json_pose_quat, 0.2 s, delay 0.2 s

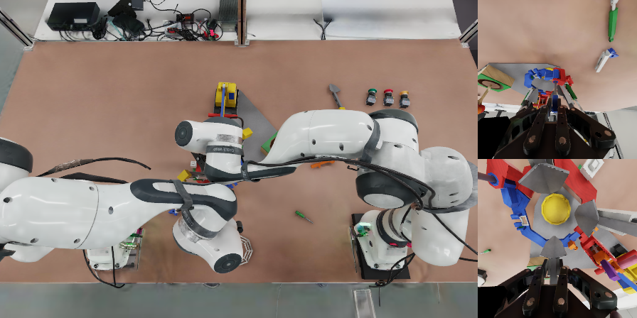R 288 37 153, 23 -38 -90, 84 55 -2, 26. L 128 116 187, 68 19 -71, -28 96 -2, 13. Camera -83 20 1058, 34 0 -94, 0 -100 0
{"right": {"position": [0.288, 0.037, 0.153], "rotation": [0.195, 0.460, 0.858, -0.118], "gripper": 0.026}, "left": {"position": [0.128, 0.116, 0.187], "rotation": [0.380, -0.134, 0.914, 0.046], "gripper": 0.013}}

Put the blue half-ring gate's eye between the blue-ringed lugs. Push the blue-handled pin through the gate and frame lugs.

{"right": {"position": [0.287, 0.039, 0.154], "rotation": [0.194, 0.460, 0.859, -0.116], "gripper": 0.000}, "left": {"position": [0.127, 0.116, 0.161], "rotation": [0.380, -0.132, 0.915, 0.045], "gripper": 0.000}}
